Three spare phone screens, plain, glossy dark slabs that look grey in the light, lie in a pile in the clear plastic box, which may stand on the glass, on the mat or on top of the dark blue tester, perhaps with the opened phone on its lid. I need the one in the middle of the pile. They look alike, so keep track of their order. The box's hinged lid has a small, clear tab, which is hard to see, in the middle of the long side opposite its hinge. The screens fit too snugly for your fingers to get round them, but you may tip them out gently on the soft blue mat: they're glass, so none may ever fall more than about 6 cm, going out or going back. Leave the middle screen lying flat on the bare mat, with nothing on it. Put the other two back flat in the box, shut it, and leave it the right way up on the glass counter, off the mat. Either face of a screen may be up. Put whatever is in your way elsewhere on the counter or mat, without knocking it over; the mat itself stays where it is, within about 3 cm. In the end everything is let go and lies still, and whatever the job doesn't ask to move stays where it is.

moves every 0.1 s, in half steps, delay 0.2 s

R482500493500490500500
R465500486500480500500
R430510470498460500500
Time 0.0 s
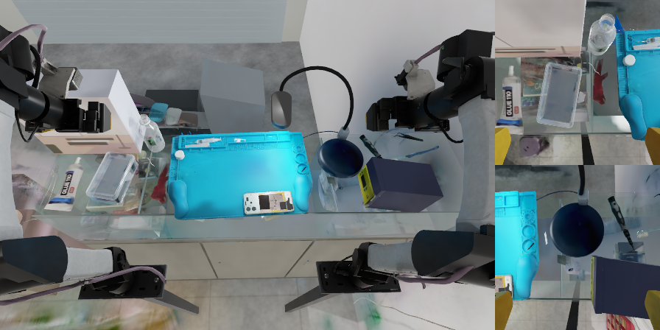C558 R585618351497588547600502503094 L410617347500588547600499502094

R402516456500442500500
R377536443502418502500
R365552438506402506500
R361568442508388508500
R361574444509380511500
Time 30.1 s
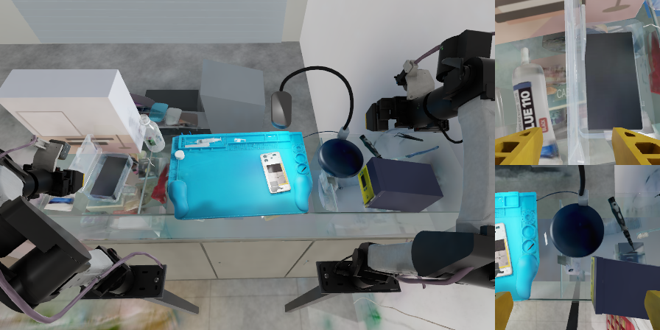C558 R585618351497588547600502503094 L382663339505580559599505486047

L492506502498494508500
L492502500498496506460
L492502496496496506460
L492500496498496506474
L492500496498496506491
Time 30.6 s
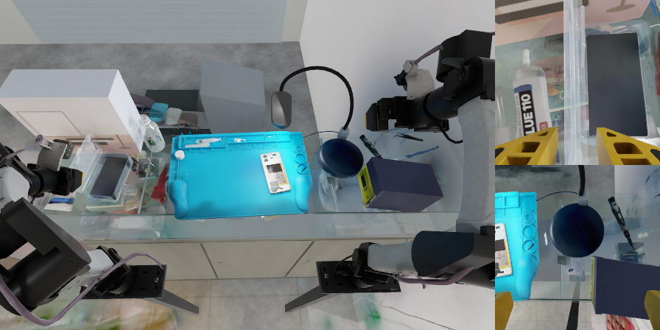C558 R585618351497588547600502503094 L382664340502580560599507487017

L494500494498496504493
L494500494498496504493
L494500494498496504493
L494500494498496504493
L494500494498496504493
L494500494498496504493
L494500494498496504493
L494500496
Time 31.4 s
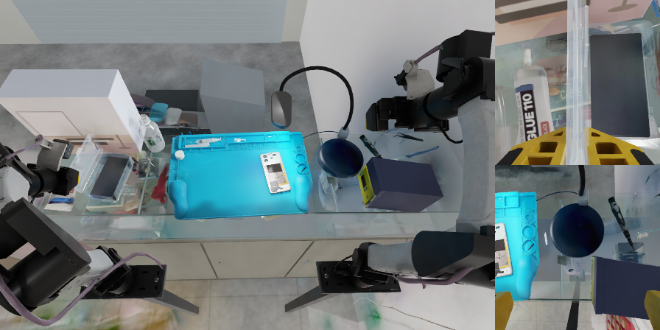C558 R585618351497588547600502503094 L382664340502580560599507487007

L494500496
L494500498
L496500498
L496500498
L496500498
L496500498
L496500498
L496500500
L496500500
hold
L496500500
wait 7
L506486498
L514472499
L524456497
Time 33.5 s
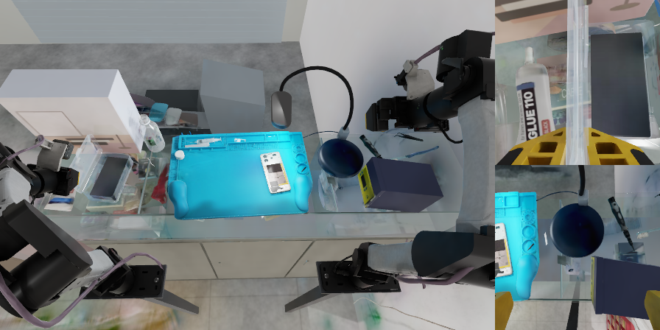C558 R585618351497588547600502503094 L381663340500580559599508488007

L532444500
L534434506506502498493
L533424514510504499493
L529408516514506499493
L525398513516506499493
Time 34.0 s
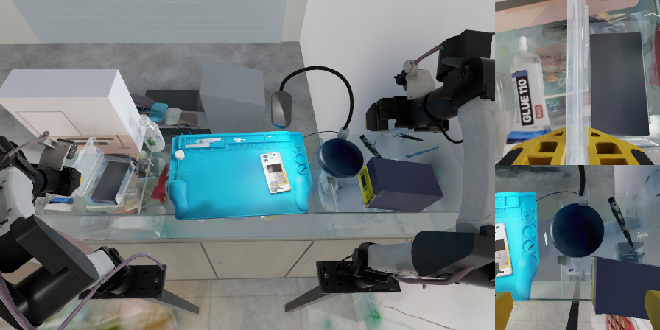C558 R585618351497588547600502503094 L386660337498585553599509489007

L546394499518514503493
L569392486520522507493
L585406479519528511493
L589416487523532511493
L587428489524532509493
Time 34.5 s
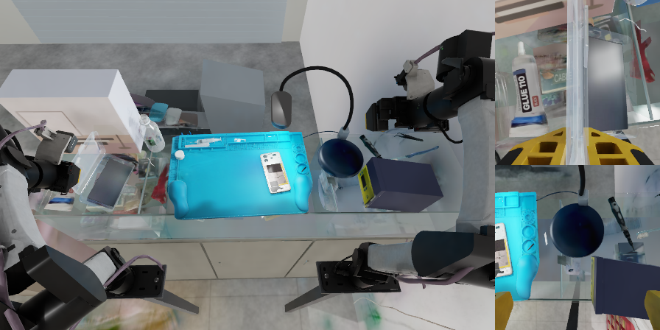C558 R585618351497588547600502503094 L394647332498585552598512485007

L562444498520524503493
L566450502518526503493
L580452503518528505493
L598450498518532505493
L570456498518520499493
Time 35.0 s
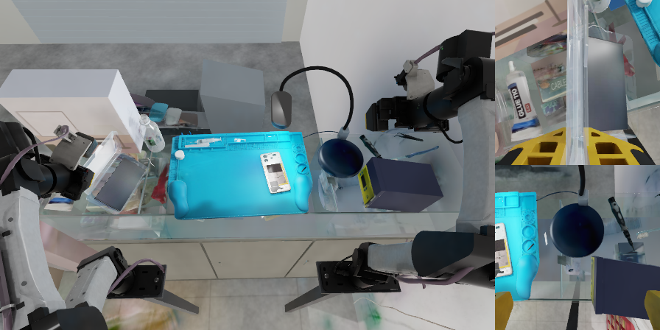C558 R585618351497588547600502503094 L407640328499583556592522469007

L566464502514516499493
L574468508514518501493
L592466511514524503493
L589466519518520501493
L583468525518518501493
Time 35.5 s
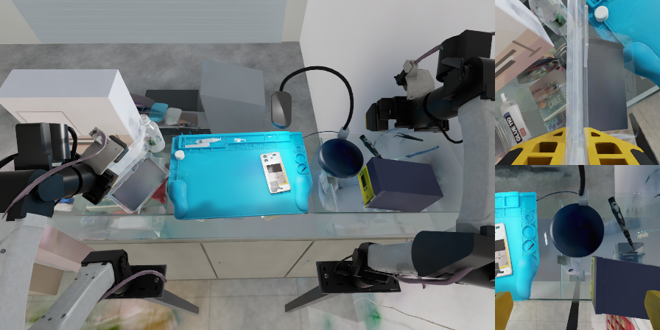C558 R585618351497588547600502503094 L423637327505580559581532451007

L578470533516516501493
L578476537514516503493
L580480543514518503493
L581476547516522503493
L554474531512514499493
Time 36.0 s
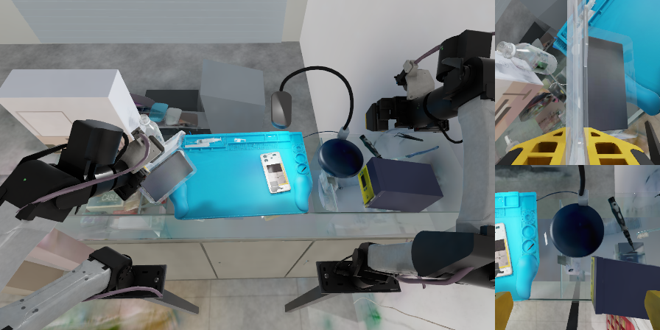C558 R585618351497588547600502503094 L441636332511576564567541439007

L554476533510516499493
L564472542514522501493
L581472553516528501493
L562472536512524499493
L562474538512522499493
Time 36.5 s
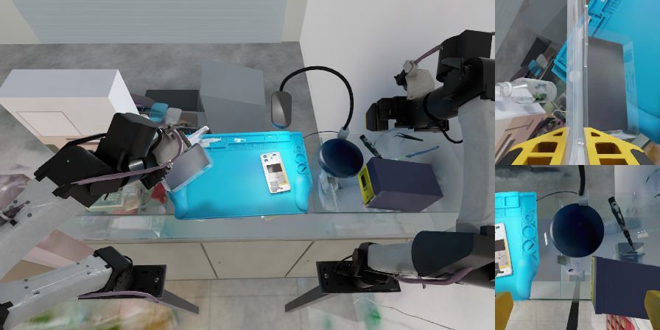C558 R585618351497588547600502503094 L453637340514574566558548434007

L569474546516524497493
L583480557516528499493
L579494551514528501493
L577504549512528499493
L564510534510524497493
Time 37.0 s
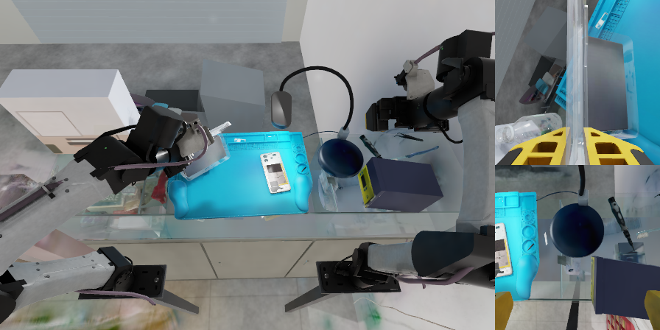C558 R585618351497588547600502503094 L464640350519570569548555431007

L549524517504520496493
L536540500500518498493
L528548494498514496493
L527548490496512496493
L525546489496512494493
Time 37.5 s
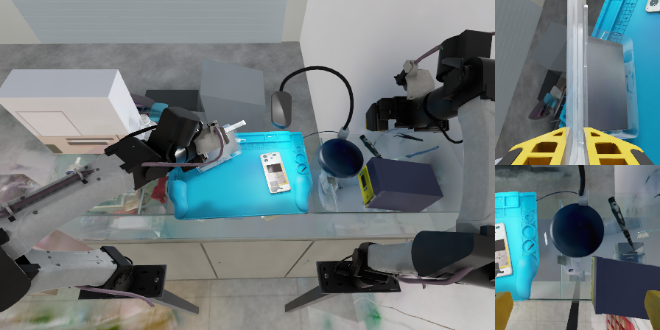C558 R585618351497588547600502503094 L471647356523566571541560431007

L529534482504510498493
L536532468510510503493
L545532448514514507493
L550532439516516509493
L552534435515516511493
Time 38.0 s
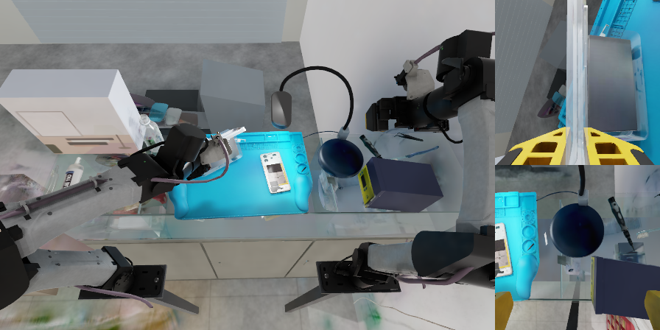C558 R585618351497588547600502503094 L472652354518559579539569440007

L550534439515516511493
L539530454508514506493
L532526464506512506493
L530524470506510506493
L532524468506510506493
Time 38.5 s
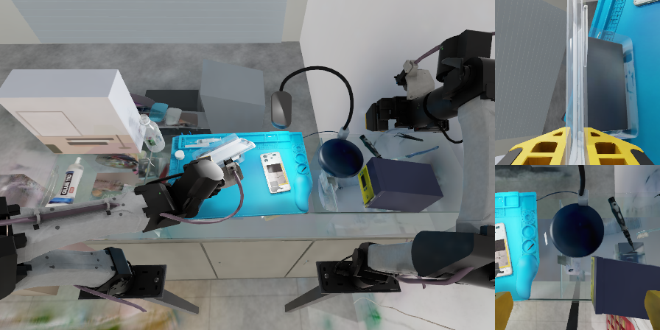C558 R585618351497588547600502503094 L478655345516548586531581450007

L528522472506510506493
L525518477502510504493
L523518479502510504493
L523518479502510504493
L523518477504510506493
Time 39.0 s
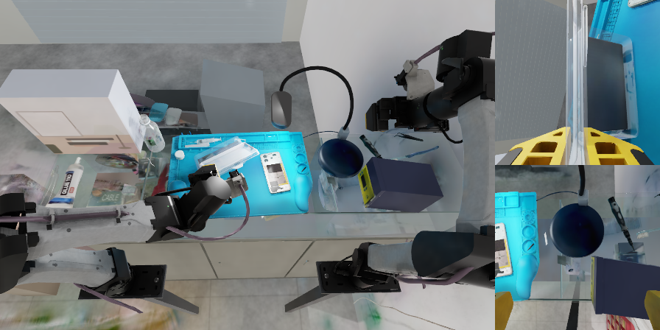C558 R585618351497588547600502503094 L480657341514542590527586456007

L523516479504508506493
L521514485500508504493
L517512489498508502493
L514510493496508500493
L514510493496508500493
